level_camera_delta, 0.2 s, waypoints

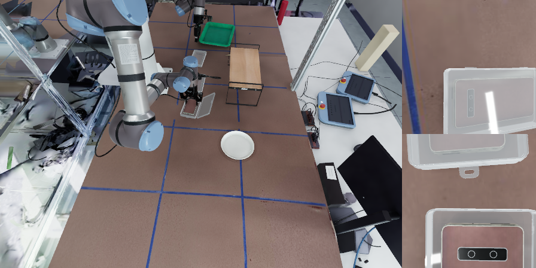R -53 966 890, 0 100 0, 97 0 -23, 69. L -26 885 1461, -9 91 -41, -19 -42 -89, 49. Camera 991, 1 83 56, 100 -1 0

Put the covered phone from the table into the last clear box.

R500511500499499500513 L500500500500500500499
